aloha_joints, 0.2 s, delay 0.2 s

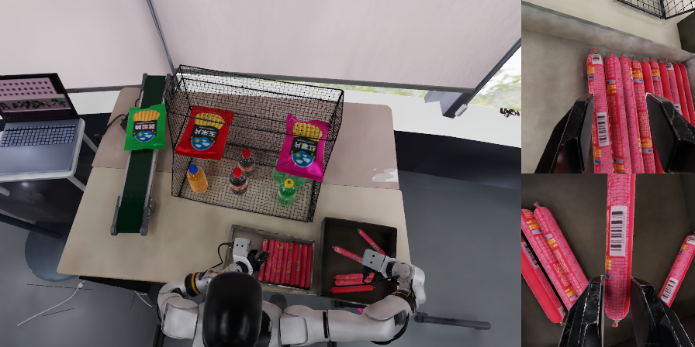R joints -26 -105 72 38 59 -45 63, 195 -387 87, 31 31 -90, 91 -38 18, 16. L joints -24 27 -52 -41 -89 16 69, 216 -45 63, 61 -52 -61, -19 -83 52, 37. Camera -10 -43 1113, 44 1 -90, 5 -100 1
[-0.422, 0.472, -0.914, -0.708, -1.550, 0.284, 1.205, 0.46, -0.453, -1.828, 1.261, 0.662, 1.025, -0.792, 1.102, 0.20]

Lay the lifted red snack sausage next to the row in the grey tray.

[-0.425, 0.474, -0.899, -0.721, -1.573, 0.286, 1.177, 0.46, -0.451, -1.830, 1.262, 0.656, 1.053, -0.807, 1.099, 0.00]
